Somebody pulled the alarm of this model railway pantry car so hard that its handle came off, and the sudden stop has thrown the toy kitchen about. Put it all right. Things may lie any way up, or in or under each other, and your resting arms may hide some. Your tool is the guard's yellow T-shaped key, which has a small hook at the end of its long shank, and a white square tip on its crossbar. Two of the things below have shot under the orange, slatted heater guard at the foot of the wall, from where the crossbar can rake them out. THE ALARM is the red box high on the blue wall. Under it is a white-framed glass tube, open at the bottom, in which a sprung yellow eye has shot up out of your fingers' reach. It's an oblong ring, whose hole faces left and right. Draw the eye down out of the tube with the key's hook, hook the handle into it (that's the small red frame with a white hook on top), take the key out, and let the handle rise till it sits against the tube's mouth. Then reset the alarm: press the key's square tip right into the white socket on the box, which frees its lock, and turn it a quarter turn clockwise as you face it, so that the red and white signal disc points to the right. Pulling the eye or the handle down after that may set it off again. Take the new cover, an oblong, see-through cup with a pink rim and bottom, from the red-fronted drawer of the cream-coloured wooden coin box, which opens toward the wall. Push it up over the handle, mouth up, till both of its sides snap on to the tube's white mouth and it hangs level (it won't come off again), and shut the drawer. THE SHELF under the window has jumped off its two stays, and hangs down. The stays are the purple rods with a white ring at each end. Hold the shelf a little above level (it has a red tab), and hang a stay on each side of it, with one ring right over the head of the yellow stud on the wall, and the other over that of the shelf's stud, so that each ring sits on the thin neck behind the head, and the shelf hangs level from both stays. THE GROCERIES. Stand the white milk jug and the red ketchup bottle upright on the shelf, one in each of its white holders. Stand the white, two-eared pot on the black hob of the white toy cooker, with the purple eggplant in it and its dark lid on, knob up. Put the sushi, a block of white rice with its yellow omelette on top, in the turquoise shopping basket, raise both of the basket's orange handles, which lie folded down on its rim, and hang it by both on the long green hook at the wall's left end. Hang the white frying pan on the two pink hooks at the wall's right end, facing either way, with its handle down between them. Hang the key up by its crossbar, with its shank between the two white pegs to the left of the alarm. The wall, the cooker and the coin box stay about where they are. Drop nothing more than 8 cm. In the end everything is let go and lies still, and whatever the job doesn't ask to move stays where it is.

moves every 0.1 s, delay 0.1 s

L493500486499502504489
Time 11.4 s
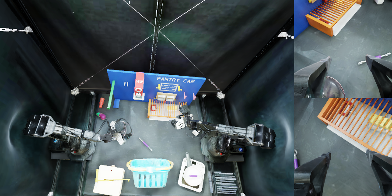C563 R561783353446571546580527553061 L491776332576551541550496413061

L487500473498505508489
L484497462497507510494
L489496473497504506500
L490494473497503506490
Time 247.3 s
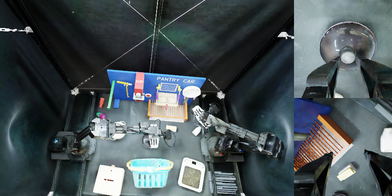C563 R601779356497593538560532427054 L524804321498600499502499400026

R516528485478496507500 L501496500
R516528486478496507500 L501496500
R515528486478496507500 L501496500
R515528485477497507500 L501496500
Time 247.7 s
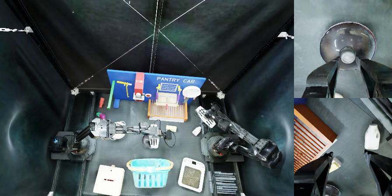C563 R606785352488598517565520427054 L525803321498600499502499400026

R514527485478497507500 L500497500
R513523487481498506500 L501498500
R510520489484498505500
R506514491489500503500
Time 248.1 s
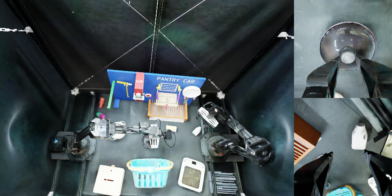C563 R611793348481598492569508428054 L525803321499600499502499400026

R504512492490500502500
R504512492491500502500
R505512493491500502500
R506511493491500502500
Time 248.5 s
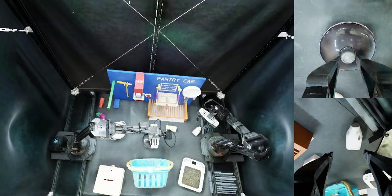C563 R612795347479596484571504430054 L525803321498600499502499400026

R505510493491500502500
R505511493491500502500
R503509494493500502500
R502507496495501502500
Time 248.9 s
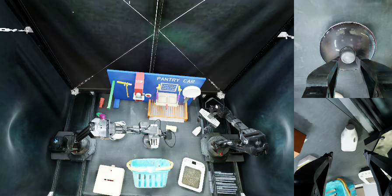C563 R614798345478595476573500431054 L525803321498600499502499400026

R501505497497502501500
R500504497497502500500
R500504497497502500500
R500504497497502500500
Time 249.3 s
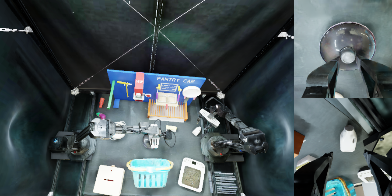C563 R614798345477594475573499431054 L525803321498600499502499400026

R500503497
R500502498
hold
hold
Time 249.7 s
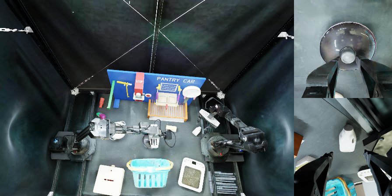C563 R614799344477593473572498431054 L525803321498600499502499400026

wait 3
L500505500
L500509500
L499513500
L497515500
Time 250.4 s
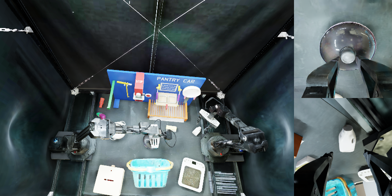C563 R614799344477593473572497430054 L526803321500600499502499400026

L495517500
L494516500
L494518500
L494519500
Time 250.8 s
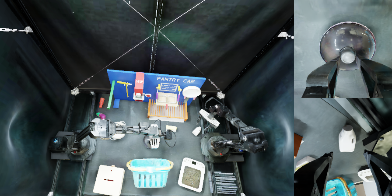C563 R614799344477593473572497430054 L526804321502600500502500400026

L494519500
L494516500
L493513500
L493512500500500503514
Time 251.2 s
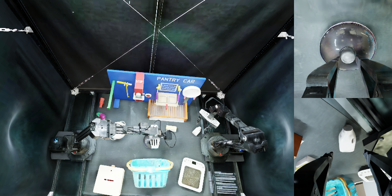C563 R614799344477593473572497430054 L526806321502600500502499400026

L493512500500500503514
L494511500499500503512
L496509500
L497506500
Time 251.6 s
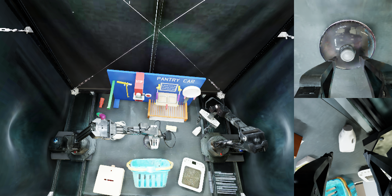C563 R614799344477593473572497430054 L525808321500600499502499400039

L498503500
L499502501
hold
hold
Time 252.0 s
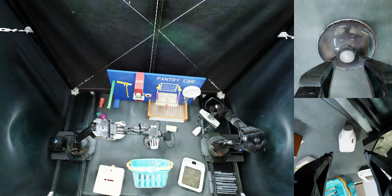C563 R614799344477593473572497430054 L525809321499600499501499400039

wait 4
R498509498496501505500 L500487500
R498517497492502508500 L500477500
R498515497493502507500 L502475500
R497514496494501505500 L506470500501500496500
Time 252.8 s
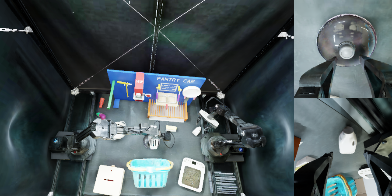C563 R614802344472590468571497430054 L523808320495600499501499400039

R496513495496500504500 L507468500501500496500
R497513495496501504500 L507468501500500496500
R497511496497501503500 L506470500500500496500
R498506497 L506477500500500496500
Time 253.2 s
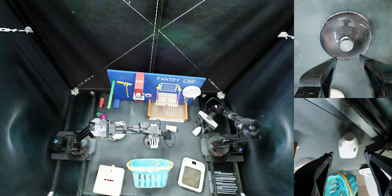C563 R613807342466587463570497429054 L523801321495600499501499400039

R497506496 L507482501501500496500
R497507496 L506486500501500496500
R497508495 L506486500500500496500
R496507495 L506487500500500496500
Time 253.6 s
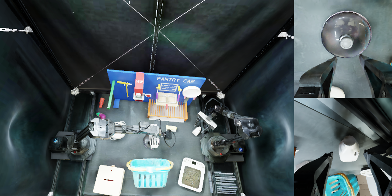C563 R612809342466586463569497428054 L523800321496600499501499400039

R496506494 L506488500500500496500
R496506494 L505489500500500497500
R497504495 L503494500
R497502496 L502496500
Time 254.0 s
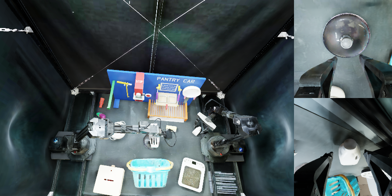C563 R612811341466586463569497428054 L525797321499600499501499400039

R498501496
R499501496
R499501497500498501460
R499501496500498501460
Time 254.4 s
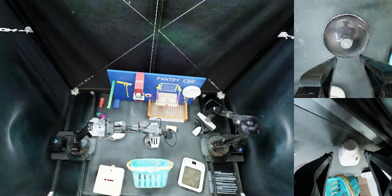C563 R611811341466586463569497428048 L525797321499600499501499400039

R499500497500499500460
R499500499500499500464
R500500500500500500464
R500500499500500500464
